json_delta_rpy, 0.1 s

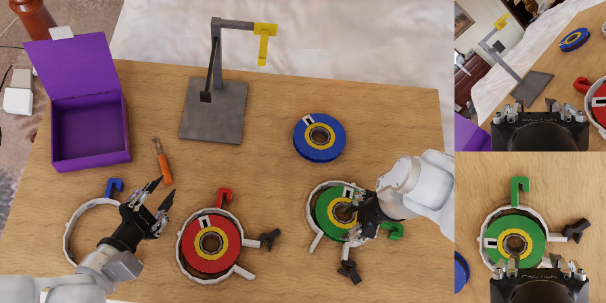R 468 -228 153, 4 24 -97, -100 7 -2, 55. L 470 150 211, 90 -26 -35, -43 -67 -61, 39. Camera 151 -32 1072, 44 7 -90, 17 -99 0

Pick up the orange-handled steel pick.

{"right": {"grip": 0.55}, "left": {"position": {"x": 3.8, "y": 2.0, "z": -3.5}, "rotation": {"roll": -2.2, "pitch": 1.4, "yaw": 3.1}, "grip": 0.37}}
